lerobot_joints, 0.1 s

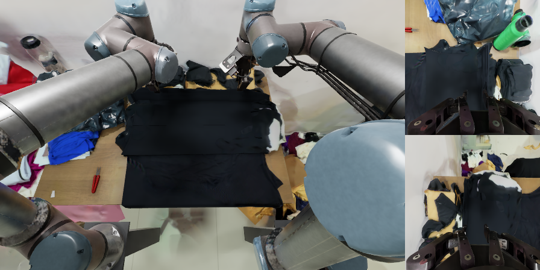R joints 96 -73 93 -109 -91 -84, 576 -154 185, 0 -1 -100, -100 -1 0, 43. L joints 60 -74 95 -111 -90 61, 571 175 182, 0 0 -100, 100 0 0, 40. Camera 74 2 762, 43 -1 -90, -1 -100 0
{"right_j1.pos": 96.0, "right_j2.pos": -72.6, "right_j3.pos": 92.5, "right_j4.pos": -109.4, "right_j5.pos": -90.6, "right_j6.pos": -83.7, "right_grip.pos": 49, "left_j1.pos": 60.1, "left_j2.pos": -74.3, "left_j3.pos": 95.3, "left_j4.pos": -111.2, "left_j5.pos": -89.6, "left_j6.pos": 60.6, "left_grip.pos": 45}

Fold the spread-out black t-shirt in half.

{"right_j1.pos": 96.6, "right_j2.pos": -82.5, "right_j3.pos": 94.1, "right_j4.pos": -101.1, "right_j5.pos": -90.6, "right_j6.pos": -83.1, "right_grip.pos": 63, "left_j1.pos": 56.9, "left_j2.pos": -84.6, "left_j3.pos": 96.6, "left_j4.pos": -102.2, "left_j5.pos": -89.6, "left_j6.pos": 57.3, "left_grip.pos": 62}
